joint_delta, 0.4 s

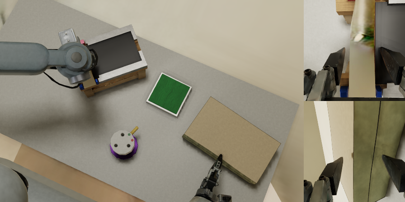R joints -91 51 1 84 135 19 -29, 336 -329 94, 91 -2 -42, -42 1 -91, 59. L joints 13 -48 56 -95 -133 -18 -74, 438 206 153, 22 20 -95, 69 -72 1, 51. Camera 140 -180 1380, 22 10 -97, 41 -91 0

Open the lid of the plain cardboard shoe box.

R518498501498502496517501 L470552535413503493528501
